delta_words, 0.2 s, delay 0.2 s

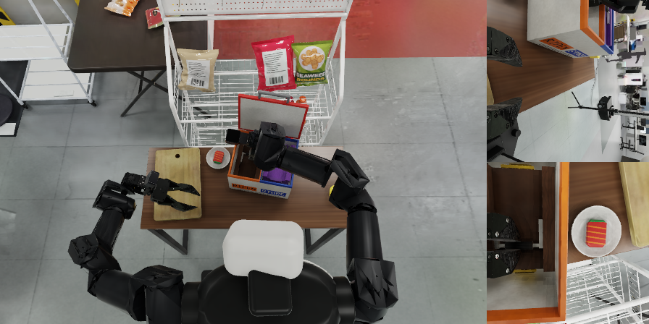R 19 1249 543, -17 96 20, 18 -17 97, 12. L -190 1238 347, 89 41 -17, -19 0 -98, 47. Camera 1347, -1 93 38, 100 1 0

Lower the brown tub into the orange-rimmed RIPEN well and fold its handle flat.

R right 1 down 1 tipaway 0 open 15 L tipaway 0 open 1
